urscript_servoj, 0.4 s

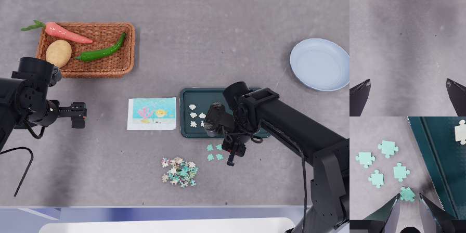R joints 20 102 64 -51 -5 -45, 280 -183 17, -4 9 -100, 91 -41 -7, 21. L joints -7 86 73 -62 -2 -7, 312 264 139, 24 0 -97, -1 -100 0, 87. Camera -4 -3 848, 41 -2 -91, -3 -100 1
servoj([0.3572, 1.7730, 1.1090, -0.8936, -0.0884, -0.7914]) # right
rq_move(193) # right
servoj([-0.1212, 1.5038, 1.2721, -1.0877, -0.0416, -0.1296]) # left
rq_move(2) # left

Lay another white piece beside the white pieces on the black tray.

servoj([0.4003, 1.7802, 1.1722, -0.9754, -0.0913, -0.6913]) # right
rq_move(0) # left
